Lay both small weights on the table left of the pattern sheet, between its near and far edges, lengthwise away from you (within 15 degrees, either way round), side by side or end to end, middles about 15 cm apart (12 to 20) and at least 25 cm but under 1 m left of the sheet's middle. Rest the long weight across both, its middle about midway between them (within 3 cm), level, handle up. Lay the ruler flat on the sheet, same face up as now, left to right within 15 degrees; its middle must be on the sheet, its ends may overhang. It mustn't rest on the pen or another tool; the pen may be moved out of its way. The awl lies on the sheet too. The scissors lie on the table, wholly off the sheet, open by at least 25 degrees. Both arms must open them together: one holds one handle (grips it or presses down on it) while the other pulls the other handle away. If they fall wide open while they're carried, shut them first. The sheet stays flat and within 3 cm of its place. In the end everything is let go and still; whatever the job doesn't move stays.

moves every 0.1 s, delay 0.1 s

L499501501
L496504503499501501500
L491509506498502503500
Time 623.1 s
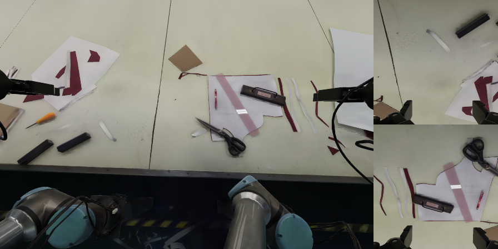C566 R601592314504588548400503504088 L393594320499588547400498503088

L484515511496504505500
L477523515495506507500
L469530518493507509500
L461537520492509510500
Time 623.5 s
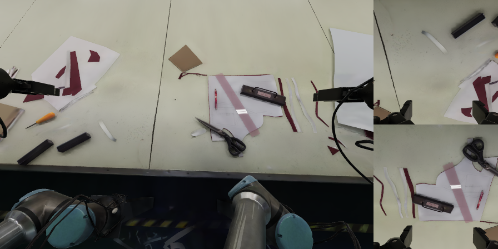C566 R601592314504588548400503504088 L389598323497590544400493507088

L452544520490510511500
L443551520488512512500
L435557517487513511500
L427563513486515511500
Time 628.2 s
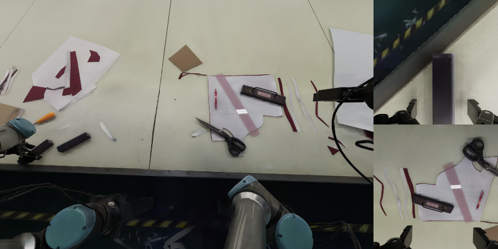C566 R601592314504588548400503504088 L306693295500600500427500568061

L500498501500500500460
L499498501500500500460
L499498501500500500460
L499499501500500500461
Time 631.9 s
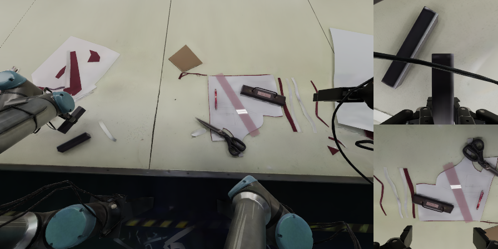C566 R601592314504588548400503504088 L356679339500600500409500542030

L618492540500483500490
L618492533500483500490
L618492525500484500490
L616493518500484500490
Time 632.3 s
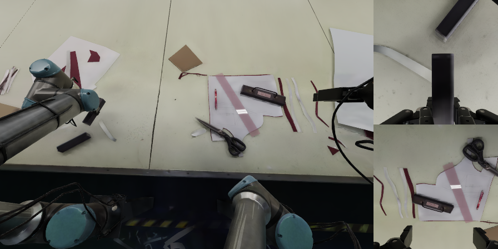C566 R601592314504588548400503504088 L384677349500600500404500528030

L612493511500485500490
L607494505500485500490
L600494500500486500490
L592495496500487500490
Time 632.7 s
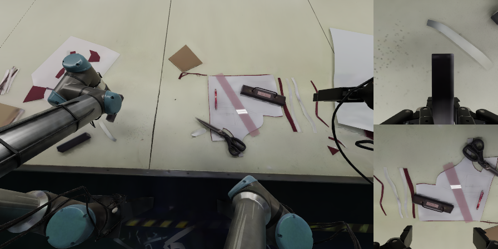C566 R601592314504588548400503504088 L411676351500600500401500516030

L582495493500489500490
L572496492500490500490
L560496491500492500490
L548497492500494500490
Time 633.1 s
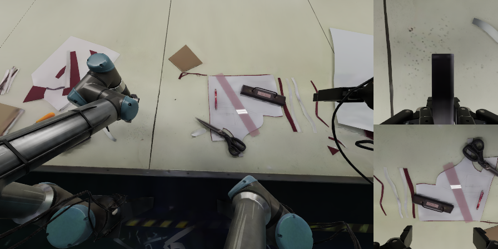C566 R601592314504588548400503504088 L430675350500600500400500507030

L534498494500496500490
L522499496
L512499498
L506500499
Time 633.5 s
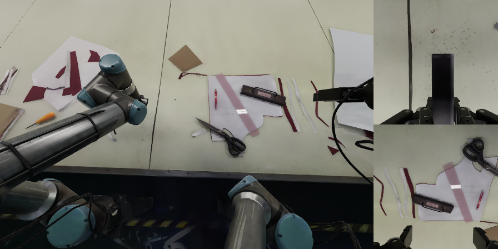C566 R601592314504588548400503504088 L438674348500600500400500503030

L503500499
hold
hold
hold
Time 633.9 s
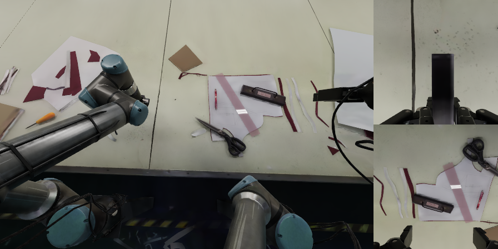C566 R601592314504588548400503504088 L439674348500600500400500503030

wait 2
L499512501
L500538502
L499564501
L499571499
L499557498
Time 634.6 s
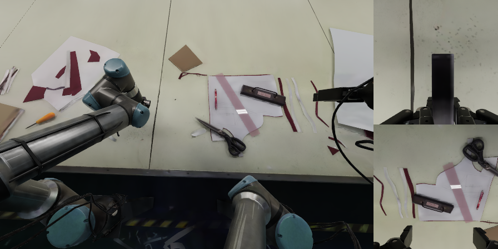C566 R601592314504588548400503504088 L439683349500600500400500503030

L498539498
L499522498
L499512499
L499506499
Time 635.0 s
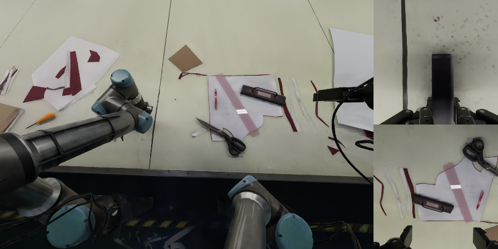C566 R601592314504588548400503504088 L439692348500600500400500503030

L499504499
L499502499
hold
hold
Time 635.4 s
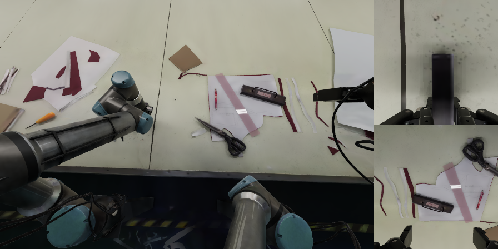C566 R601592314504588548400503504088 L438693348500600500400500503030

hold
L500499500500500500530
L500499500500500500530
L500499500500500500530
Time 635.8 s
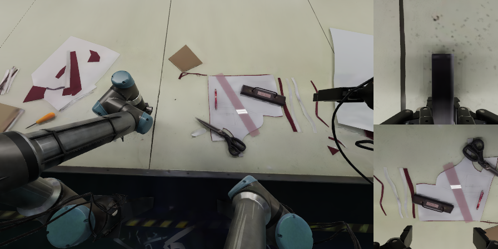C566 R601592314504588548400503504088 L438693348500600500400500503030

L501499500500500500530
L501493501500500500528
L501487501500500500511
L501482501
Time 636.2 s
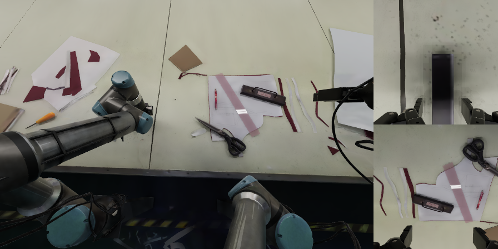C566 R601592314504588548400503504088 L438692348500600500400500503060

L500478500
L500476500
L500475500
L500477500
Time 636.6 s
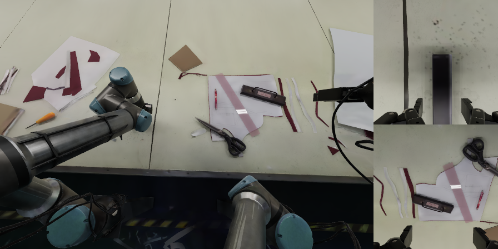C566 R601592314504588548400503504088 L438687348500600500400500503060

L500483500
L500489500
L500494500
L501497500
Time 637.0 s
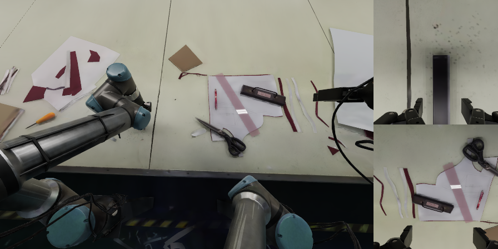C566 R601592314504588548400503504088 L438683348500600500400500503060

L501499501
hold
hold
hold
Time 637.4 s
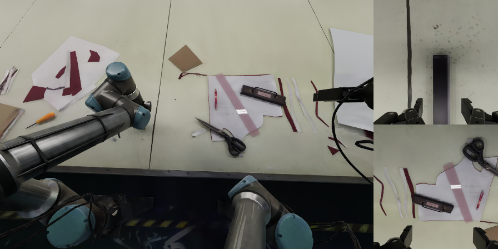C566 R601592314504588548400503504088 L439683348500600500400500503060

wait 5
L498500499
L492500499500501500500
L484499499500503500500
L474499499500506500500
L464498498500509500500
L454497497500512500500
L445497495500515500500
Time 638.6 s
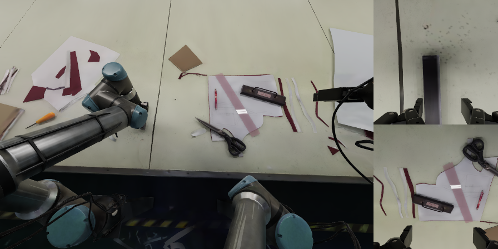C566 R601592314504588548400503504088 L432683348500600499400500509060

L437496492500517500500
L430496489500519500500
L424496485501520500500
L419496481501522500500
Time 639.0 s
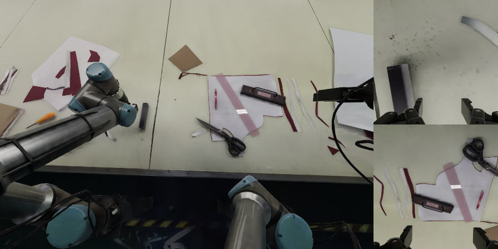C566 R601592314504588548400503504088 L417682346500600499403500523060

L417497476501523500500
L415497472500524500500
L415497468500525500500
L416497464500525500500
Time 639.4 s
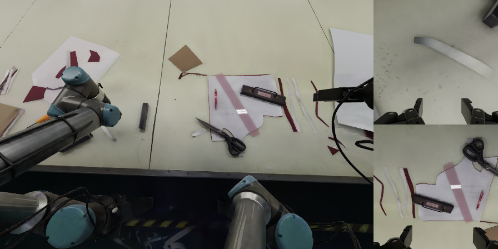C566 R601592314504588548400503504088 L397682341500600500409500541060

L419498460500525500500
L422498456500525500500
L427499454500525500500
L432499453500524500500
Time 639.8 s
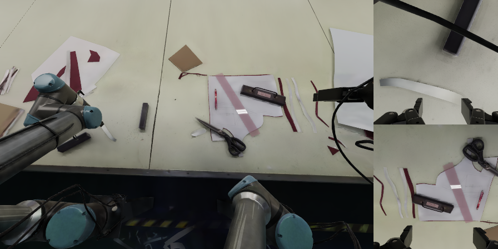C566 R601592314504588548400503504088 L377681332500600500420500560060

L437499453500523500500
L443499453500521500500
L449499455500520500500
L456499458500518500500
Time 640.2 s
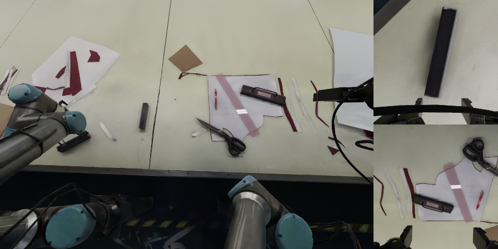C566 R601592314504588548400503504088 L362681321500600499432500574060

L462500462500516500500
L469500467500513500500
L476500472500511500500
L483500480501508500500
